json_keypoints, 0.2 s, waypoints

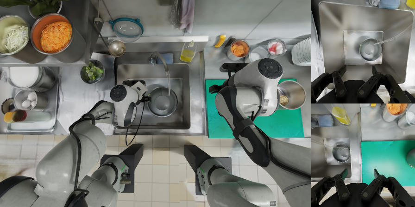R 456 -302 241, 0 1 -100, 0 -100 -1, 88. L 430 135 105, 6 -12 -99, 0 -99 12, 88. Camera 299 0 1018, 12 5 -99, 1 -100 -5
{"right": {"points": [455.9, -302.9, 360.5, 456.2, -248.2, 240.9, 456.0, -356.0, 240.2]}, "left": {"points": [422.6, 149.9, 224.1, 430.3, 81.8, 111.9, 430.5, 188.7, 98.7]}}

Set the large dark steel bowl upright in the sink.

{"right": {"points": [456.0, -302.8, 360.5, 456.2, -248.2, 240.8, 456.0, -356.0, 240.2]}, "left": {"points": [426.0, 149.3, 224.2, 434.1, 80.9, 112.1, 434.6, 187.8, 98.7]}}
